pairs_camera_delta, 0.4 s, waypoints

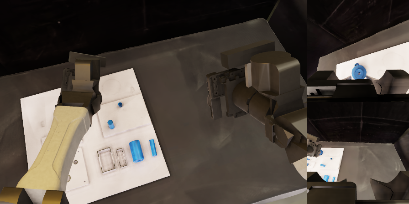R 168 -9 606, -24 -35 90, 95 -29 14, 74. L -240 -12 783, -43 -25 87, 88 8 46, 50. Camera 766, 0 -43 -90

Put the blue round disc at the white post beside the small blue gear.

R: position x=+0 y=+0 z=+0 rotation rx=-0.1 ry=+0.0 rz=+0.0 | L: position x=-9 y=+1 z=+26 rotation rx=+0.3 ry=+0.7 rz=+0.2 grip=-1
